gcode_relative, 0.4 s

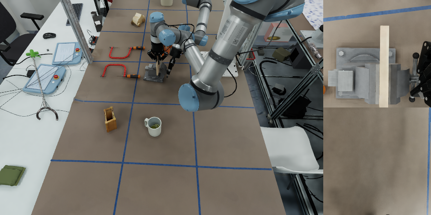R 370 177 75, 31 57 -76, 9 78 62, 0. L 443 175 164, 0 1 -100, -99 13 0, 10. Camera 378 1110 998, 3 -57 -82, -100 -4 0

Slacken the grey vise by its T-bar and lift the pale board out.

T1 G91 G1 X0.2 Y-0.8 Z1.6 A0.0 B0.0 C0.0 S0.2
T2 G91 G1 X0.0 Y0.0 Z0.0 A0.0 B0.0 C0.0 S0.0
